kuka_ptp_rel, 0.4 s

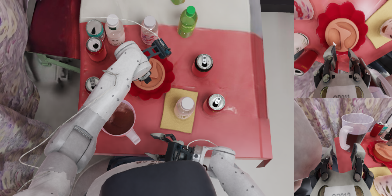R joints -113 -57 60 -96 -98 -37 -27, 204 11 149, 23 97 -12, 97 -23 0, 56. L joints 57 -95 -54 -55 74 -24 -74, 460 37 97, 9 -13 -99, -80 -60 0, 36. Camera 124 15 1430, 18 1 -98, 3 -100 0

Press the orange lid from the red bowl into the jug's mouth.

R: PTP_REL {A1 0.09, A2 0.12, A3 -0.20, A4 0.00, A5 0.19, A6 0.17, A7 0.03}
R: GRIP(55.9)
L: PTP_REL {A1 -1.27, A2 -0.03, A3 1.68, A4 1.93, A5 -0.89, A6 0.34, A7 0.42}
L: GRIP(35.6)
